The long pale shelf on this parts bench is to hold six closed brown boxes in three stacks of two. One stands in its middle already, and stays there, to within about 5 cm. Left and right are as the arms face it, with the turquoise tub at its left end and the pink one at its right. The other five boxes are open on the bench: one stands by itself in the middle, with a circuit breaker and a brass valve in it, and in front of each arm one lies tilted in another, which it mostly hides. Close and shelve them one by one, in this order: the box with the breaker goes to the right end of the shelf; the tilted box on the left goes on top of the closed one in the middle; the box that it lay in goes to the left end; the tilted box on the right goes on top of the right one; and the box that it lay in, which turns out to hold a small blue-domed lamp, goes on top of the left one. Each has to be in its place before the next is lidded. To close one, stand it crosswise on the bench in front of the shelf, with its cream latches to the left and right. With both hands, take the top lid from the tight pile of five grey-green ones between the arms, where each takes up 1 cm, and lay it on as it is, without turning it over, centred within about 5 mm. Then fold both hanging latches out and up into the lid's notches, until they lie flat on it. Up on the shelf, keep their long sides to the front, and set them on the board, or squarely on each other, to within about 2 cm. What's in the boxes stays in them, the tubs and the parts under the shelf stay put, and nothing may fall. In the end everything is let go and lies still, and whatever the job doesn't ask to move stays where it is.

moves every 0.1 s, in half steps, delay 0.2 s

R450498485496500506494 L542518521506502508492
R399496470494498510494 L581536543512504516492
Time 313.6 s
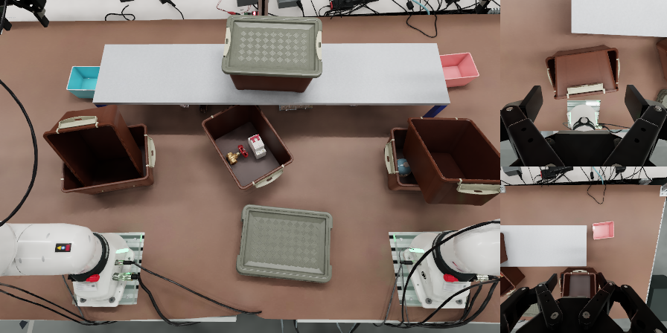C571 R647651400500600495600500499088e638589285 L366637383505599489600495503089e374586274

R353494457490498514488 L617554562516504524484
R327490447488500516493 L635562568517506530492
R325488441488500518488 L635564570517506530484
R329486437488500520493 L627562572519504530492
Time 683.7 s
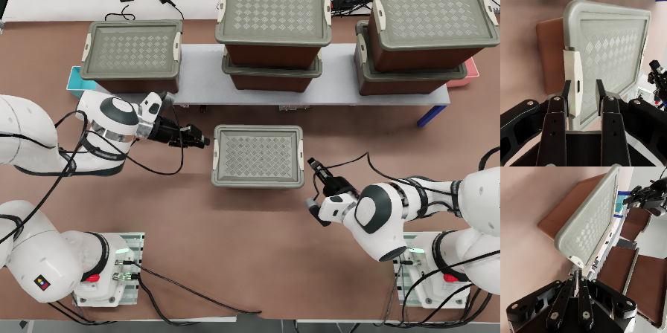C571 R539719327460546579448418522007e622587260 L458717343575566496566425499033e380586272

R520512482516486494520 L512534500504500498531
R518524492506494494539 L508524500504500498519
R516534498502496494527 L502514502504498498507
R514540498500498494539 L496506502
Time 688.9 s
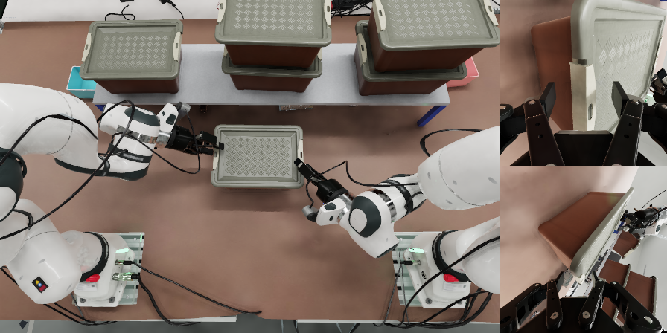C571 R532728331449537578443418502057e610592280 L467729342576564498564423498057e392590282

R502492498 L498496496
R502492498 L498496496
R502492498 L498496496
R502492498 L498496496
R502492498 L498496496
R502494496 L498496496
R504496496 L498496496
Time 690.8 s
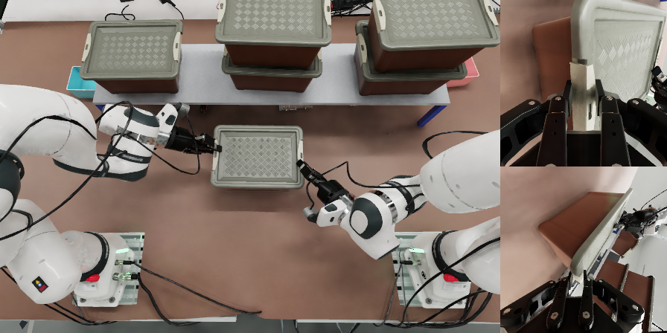C571 R533727330449536578443418501026e611592278 L467729342576565498565424498027e391590281

R498488504500500496490 L502486500498500504490
R498476502 L502476500
R496466502500500492490 L504466498500500506490
R496462502500500492490 L504462498
R494460500500498494490 L502462496
R494470500 L500474494
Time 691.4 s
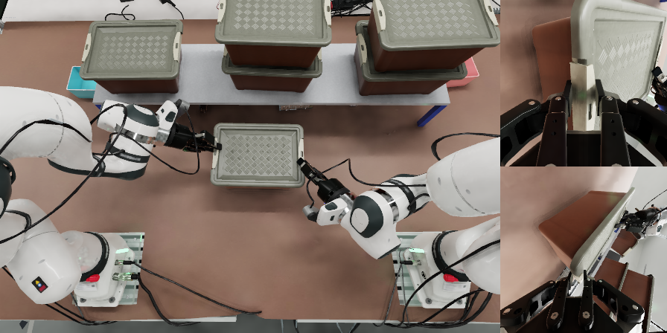C571 R533724330451538578442418503026e613590274 L467725343575566498566425499027e389589279

R492482498 L500486494
R494494498 L502498494
R496502498 L502504494
R496504498 L504506496
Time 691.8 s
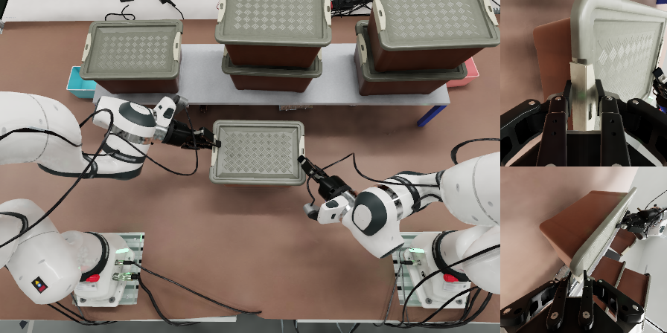C571 R533719330451538578441419503026e617588268 L467721343575566499566425499027e386587275

R496504498 L504506496
R496504498 L504506496
R496504500 L504506496
R496502500 L502504498
R496502502 L502504498
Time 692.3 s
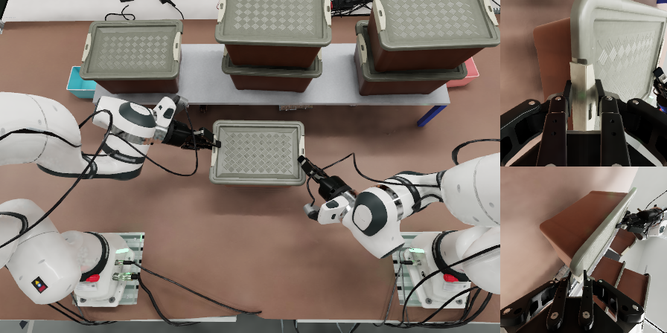C571 R533719330451538578441419503026e618588267 L467721342575566499566425499027e385587275

R494502502 L502504500
R496502502 L504504500
R496502502 L504502500
R496502502 L504502500
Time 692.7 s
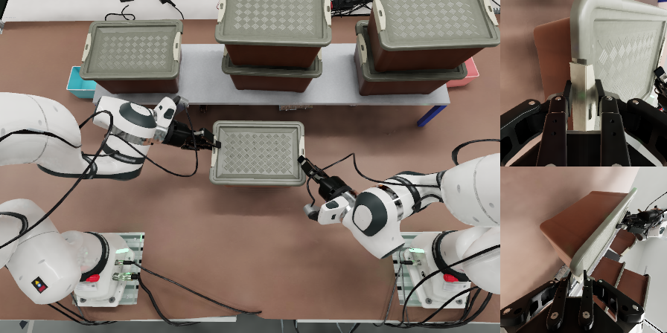C571 R533719330451538578440420502026e617588267 L467721342574567498567426498027e386587275

R496502502 L504502500
R496502502 L504502500
R496502502 L504502502
R496502502
R496502502
R494500502 L504500502
R494500502 L504498504
R494500502 L504498504
R494498502 L504498504
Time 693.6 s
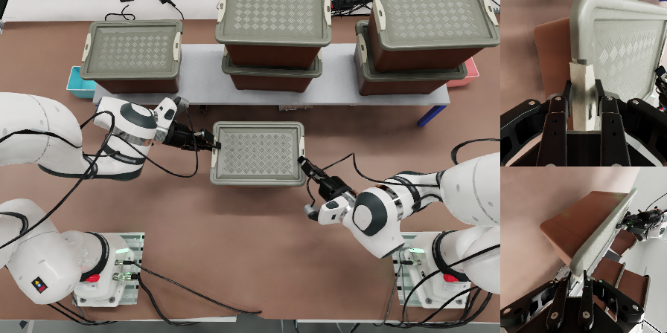C571 R533720330451539578440420502026e617588268 L467722342574567498567426498027e386587275

R494498502 L504496502
R494498500 L502496502
R494498500 L502496502
R494498500 L502496502
R472468499 L480466502
R450436501 L458436501
R430408501 L438408501
R418384499 L426384495
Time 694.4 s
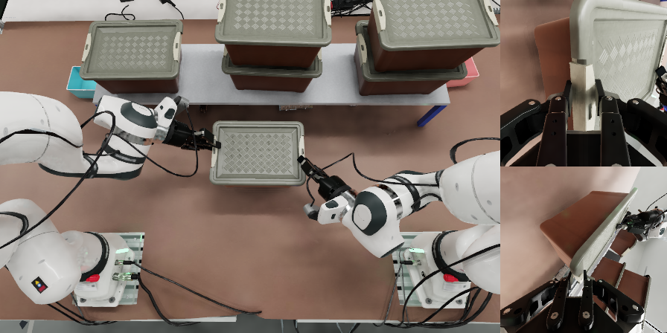C571 R532719331451539578440420502026e617588268 L466721343573568497568427498027e385587275

R416372492 L422372485500496494490
R418368489 L424370475500496492490
R420370485 L427372471498498490490
R422374483 L429378469498498490490
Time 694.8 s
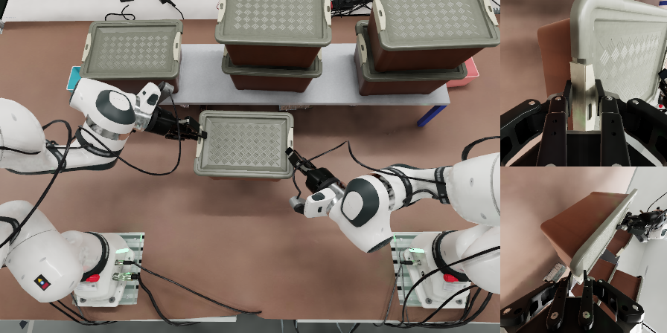C571 R520705333452539578440420503026e621587263 L454707346571570499570429498027e372586263

R422380483500496502490 L429382469496498490490
R422382483 L429386469496498490490
R424384483 L429388469496498492490
R424386483 L431390469496498492490
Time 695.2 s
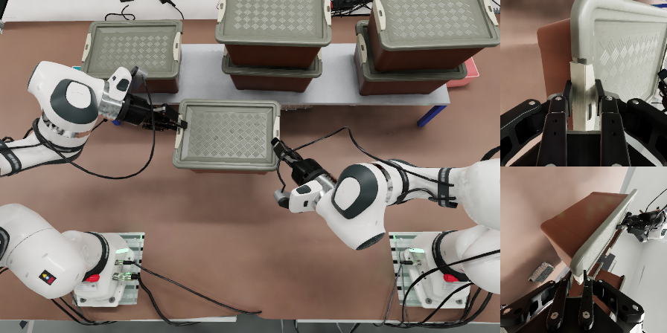C571 R510691334451538578440420502026e623587258 L444692347572570499570428497027e361587250

R424390485 L428394473496498492490
R422394487500496502490 L428398477496500492490
R418404491 L424406481496500492490
R414418492 L420416485496500494490
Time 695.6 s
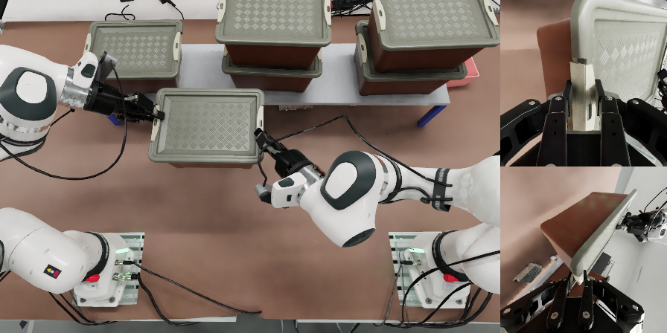C571 R498675333450538578440420501026e624586257 L432677346572569500569428498027e356591236

R408434494 L414428488496500496490
R402446498494500498490 L410436490
R400458500494500498490 L408444494
R400466500494502498490 L408450496
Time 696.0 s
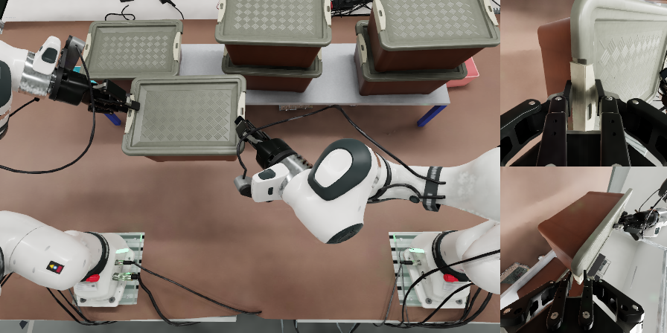C571 R487661334449535578441419498026e622587260 L420664346573568500568427498027e354594229

R422482499492502498490 L428464495
R422486499492502498490 L428470497
R418486501492502498490 L426472499
R430490499494502498490 L438476499
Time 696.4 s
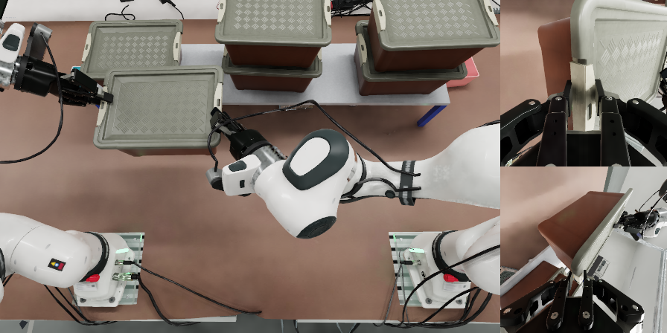C571 R474654336448536578441419498026e616589268 L407657347573568500568427499027e354595227

R422488501494502498490 L432476501
R416490500492502498490 L424476505
R428494497492502498490 L436480503498504496490
R422494503492502498490 L430480511498504496490
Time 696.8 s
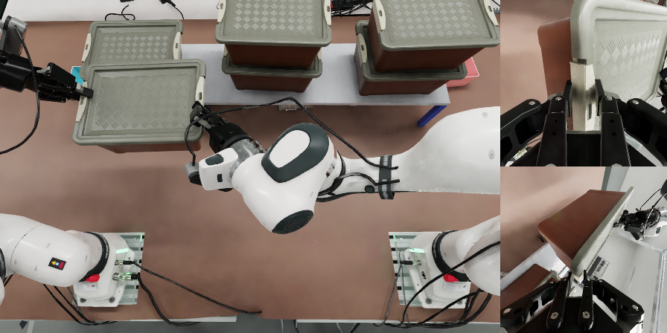C571 R464649337448535578441419497026e610592275 L397653348573568501568427500027e353595227

R416494508492502496490 L426480517498504496490
R414494518492502496490 L424478527498506496490
R414496526492502498490 L423478537498506498490
R421502537492502498490 L429482547498506498490
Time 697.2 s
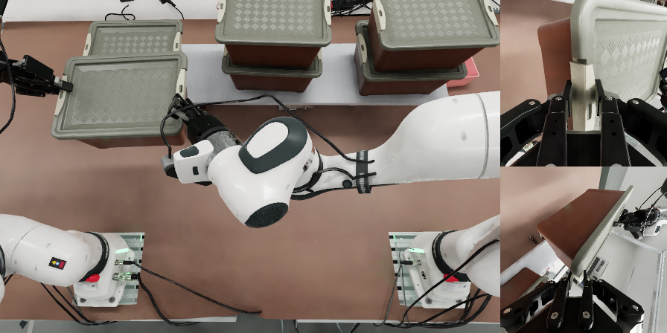C571 R452644341448535578441419497026e602597283 L385648350574567502567426501027e353594232

R427506545492502496490 L437484557498506500490
R439508555494502496490 L447488567500506498490
R445508561494502496490 L455488573500508498490
R459510569494502498490 L468492583502508496490
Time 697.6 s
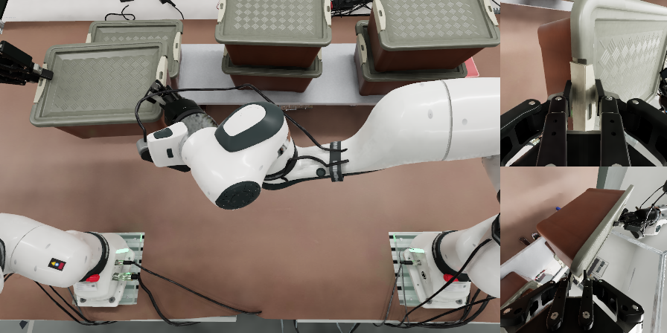C571 R442642349448536578441419498026e594604289 L375645358573568501568427502027e354590242

R469512575 L478496590502508496490
R477514554 L487498568502508496490
R483516556494500498490 L493500570502508496490
R485514558494498498490 L497500572502508494490
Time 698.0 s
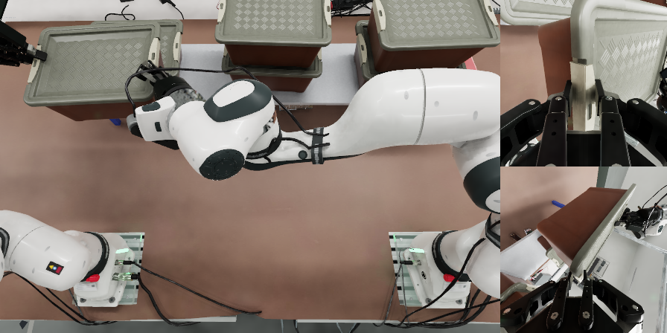C571 R438641360450536578441419499026e589610294 L372644369573568501568427502027e356588254

R487512546494498500490 L497498558502508494490
R487514554494498500490 L497500566500508494490
R487518560492496500490 L497500574500508496490
R485516548492496498490 L495500562502506496490
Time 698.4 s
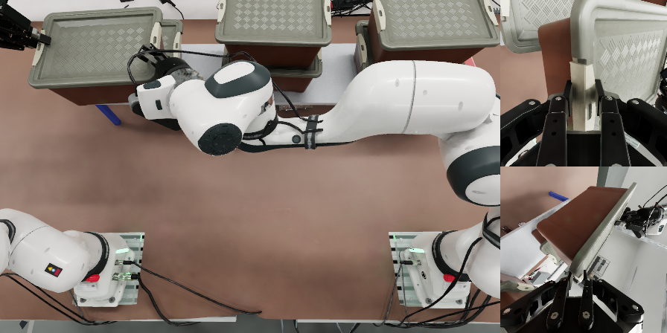C571 R438641371450536579441419499026e587614297 L372644380573568501568427502027e362587268

R485518556492496498490 L495502570502506496490
R483520560494496498490 L493502574502508496490
R479518546494496500490 L491500560502508496490
R479520548494496500490 L489502564502508496490
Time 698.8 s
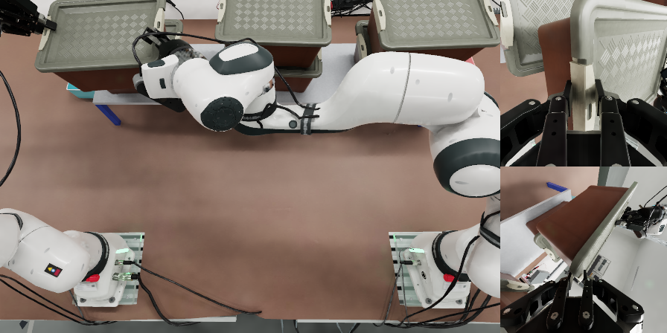C571 R439641383451536579440420500026e586618301 L373645392573568501568427502027e368589282

R477522546494496500490 L489504562502508496490
R475518530494494500490 L487502546502506494490
R476516526494494502490 L487500542502506496490
R476516520494494502490 L485500534502506496490
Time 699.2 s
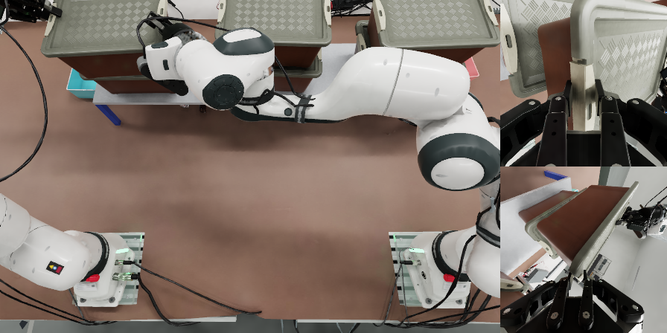C571 R440642393451536579440420500026e584624305 L374646402573569500568427502027e373593295

R476512514494494502490 L487496530504506494490
R476510502494496500490 L488494518502506494490
R476514498494496500490 L488496514502506494490
R474516492494496500490 L486496510502506494490
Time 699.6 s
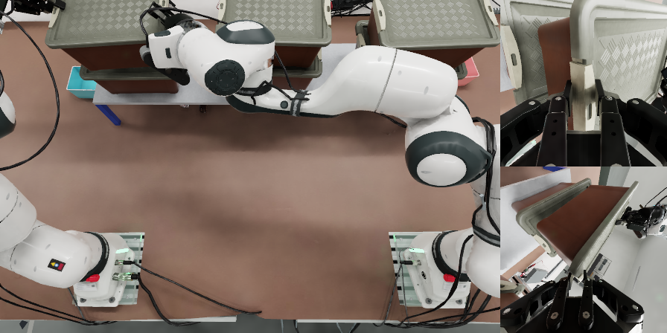C571 R440643400451537579440420500026e582629307 L374647409573569500569427502027e374597302

R474516490494496502490 L486496510502506494490
R474518490494496502490 L486498510502504494490
R474516486494496502490 L486496504502504494490
R474516484494496500490 L486496502502504494490
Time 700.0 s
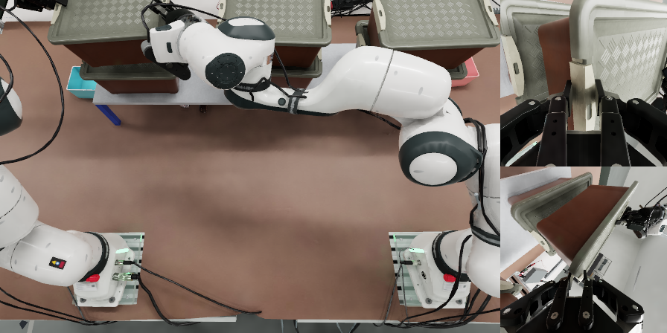C571 R440644404451537579440420500026e580632308 L374648413573569500569427501027e374600306

R474516484494496500490 L486496504502504494490
R474516482494496500490 L486496502502504494490
R474514478494496502490 L486496498502504494490
R474514474494496502490 L486494494502504494490
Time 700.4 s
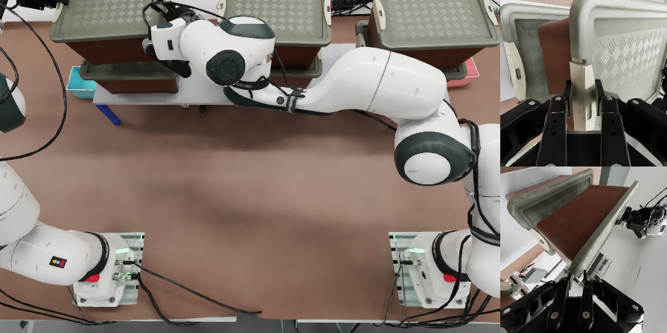C571 R440645406451537579440420500026e580634308 L374648415572569500569428502027e374601308

R475510472494496502490 L486492492502504494490
R475508470494496502490 L486490490502504492490
R475508470494496500490 L486490490502504492490
R477510472 L488492492504504494490
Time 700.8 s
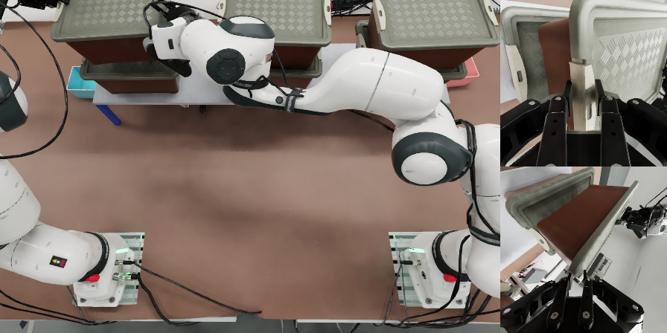C571 R440645407451537579440420500026e579635309 L373649415572569499569428502027e373602309

R482510478 L494494498504504496490
R488510484 L500496502
R494508492 L506496506
R498504496 L508498506
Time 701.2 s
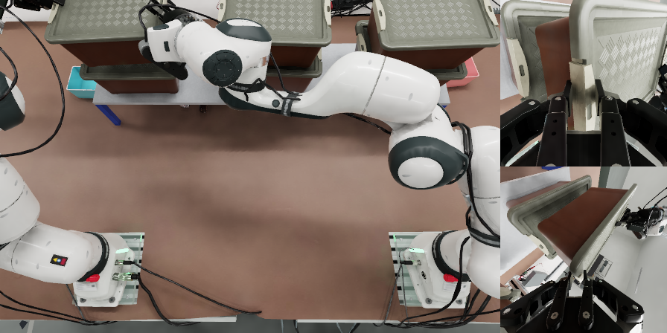C571 R437646404450538578440420501026e578636307 L371648413574567498567426500027e372602309

R498500496 L508500506
R498500494 L508500504
R496498494 L506500502
R496498494 L506498502
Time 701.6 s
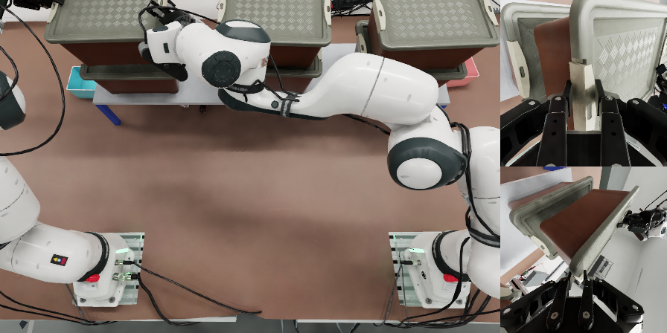C571 R437647404450539578440420501026e577637307 L371648414574567498567426499027e372602310

R496498494 L506498502
R496498494 L506498500
R496498494 L506498500
R496498494 L506498500
R496498494 L506498500
R496498494 L506498500
R496498494 L506498500
R496498494 L506498500
R496506494 L506506500
R496514494 L506514500
R496520494 L506522500
R496526494 L506528500
R496528494 L506530500
R496530494 L506530498
R498530492 L506530496
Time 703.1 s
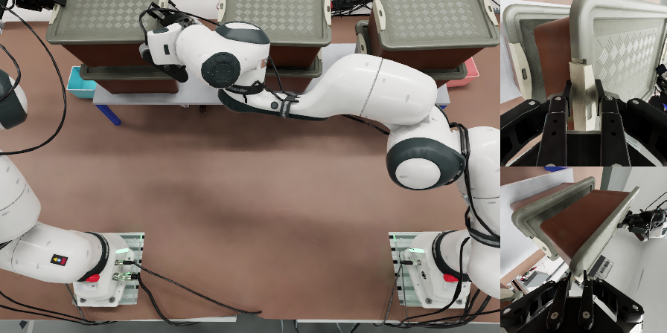C571 R437649404451540577439421502026e577637307 L371650414574568498568426499027e372603311

R498530492 L506528496
R498522492 L506520494
R498514492 L508514494
R498508492 L508510494502498504490
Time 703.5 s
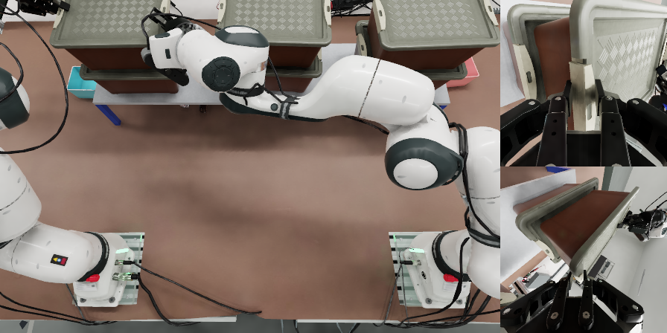C571 R437653404451540577439421502026e577638308 L371654415574567498567426499027e372603311

R498508492 L508510494502498508490
R498508492 L508510494500498514490
R498508492 L508510490500498518490
R498506492 L506510488498496520490
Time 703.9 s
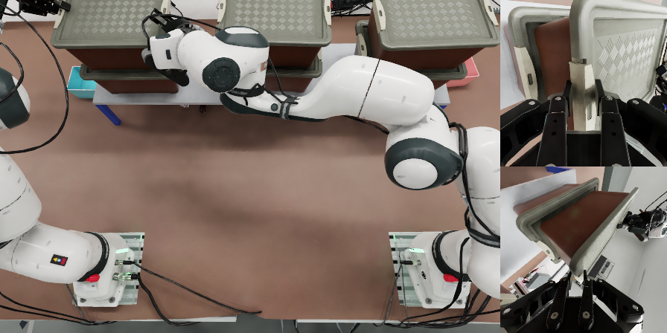C571 R437653404451540577439421503026e577638308 L371654415573568498568427498027e373603311

R498506492 L506510486498496522490
R500506492502498502530 L508510486498496516529
R500504492504498502530 L508510484496496512529
R500504494504498502530 L508510482496496508529
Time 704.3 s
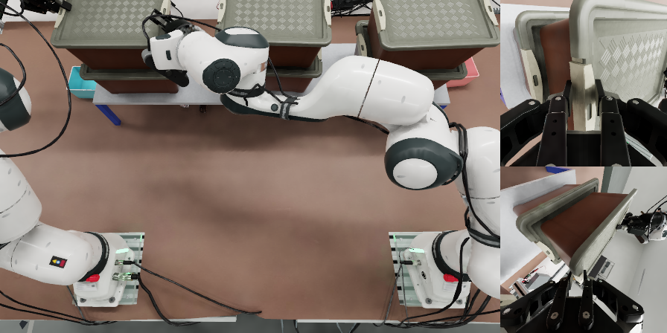C571 R437653404450540577440420503026e577638308 L371654416568573499573432497027e374602310

R504504498504500500522 L502512482494494506521
R512502506504502498509 L486514484494492508510
R514498508 L474516484494490508500
R514496508 L474512486496490506500
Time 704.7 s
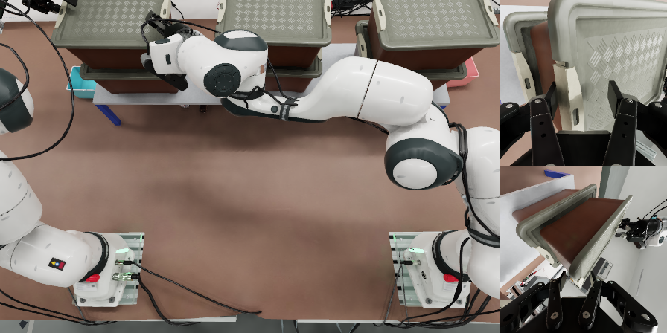C571 R435654402448539576441419501056e577638308 L375654416567574498574433495056e376602309

R510496504 L482508488498494504500
R508498502 L492504492
R504500502
L502502502
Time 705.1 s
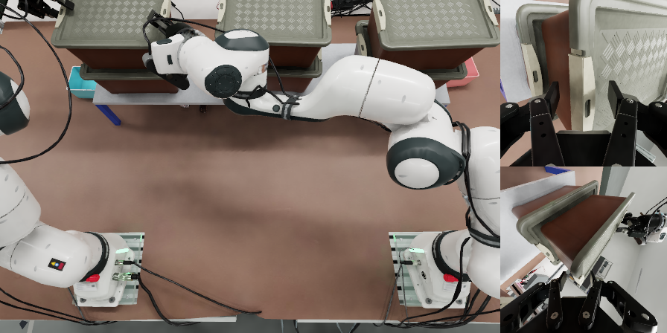C571 R437654403449538577441420500056e578636308 L372655414566576499576434499057e376600307

L502502506
L498502504
L496502504
R502498486 L486492504
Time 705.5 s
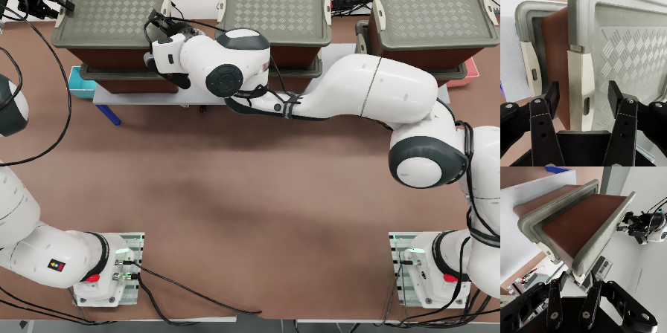C571 R437654403449538577440420501056e578636308 L373655414565576499576435499057e376600306

R506494474 L478480504
R509490448 L462462505
R511486428 L450444503
R514478398 L436426503
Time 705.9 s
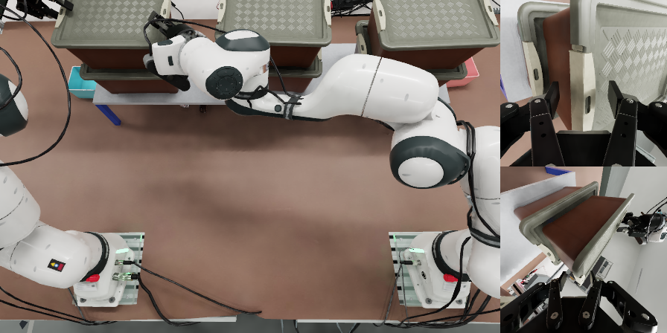C571 R437654401449538577441419501056e579634307 L371654414565576500576435499057e375600306

R518474378 L428418507
R520462374 L448426479
R520452378502504496500 L471440449
R518444386502504496500 L495448424
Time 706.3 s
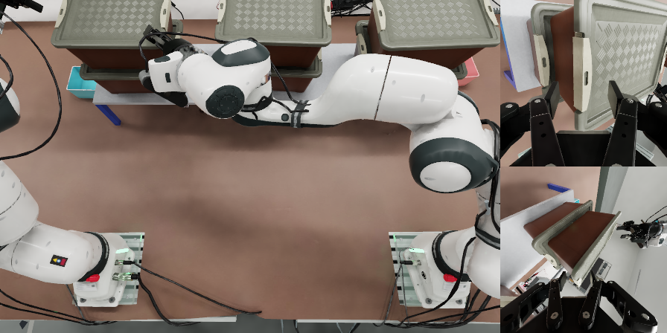C571 R436651387447538576442419500056e583624303 L362643412564576501576436500057e371600307

R516442392 L506446400
R512446392 L512438384
R510448390496504498500 L514436374498502492500
R507466422496504498500 L516454406500500490500
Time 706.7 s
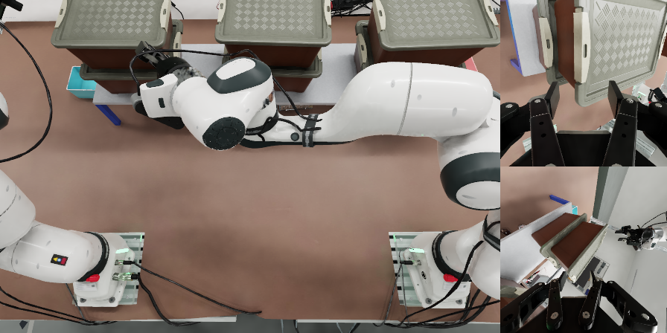C571 R437643369448537577441419498056e587613295 L358636403562578499578438500057e369597302

R507482454494504498500 L517474442500500490500
R506496484494504498500 L516492476502500492500
R504504498494504500500 L514504496
R502506500494502500500 L512506502
